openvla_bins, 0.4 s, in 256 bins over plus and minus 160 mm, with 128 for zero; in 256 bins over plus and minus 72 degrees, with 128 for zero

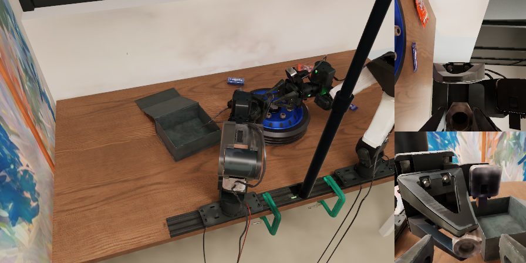R 261 -117 1094, -95 22 -22, -31 -65 70, 52. L 245 -114 1084, 67 -50 55, 1 -73 -68, 20. Camera 912, 0 -71 -70

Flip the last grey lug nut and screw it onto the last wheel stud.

128 128 128 128 128 128 33 128 128 128 128 128 128 35
